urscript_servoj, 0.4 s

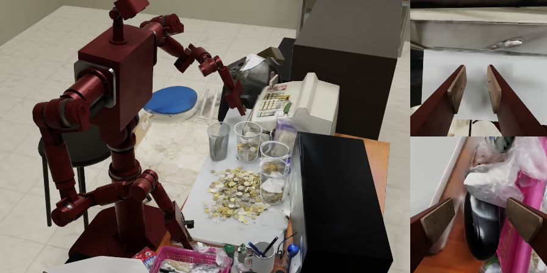R joints 113 -76 -90 -103 10 90 -26, 424 -376 15, 50 -6 -86, 39 -87 29, 64. L joints 63 45 -44 -119 -24 86 -57, 371 473 57, 42 9 -90, 10 -99 -5, 24. Camera 880 -1475 1280, -28 78 -56, 94 34 0
servoj([1.9730, -1.3282, -1.5690, -1.7944, 0.1782, 1.5634, -0.4582]) # right
rq_move(35) # right
servoj([1.0937, 0.7912, -0.7725, -2.0718, -0.4119, 1.5044, -0.9950]) # left
rq_move(173) # left

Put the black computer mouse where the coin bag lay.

servoj([1.9681, -1.3225, -1.5680, -1.7840, 0.1836, 1.5482, -0.4619]) # right
rq_move(34) # right
rq_move(170) # left
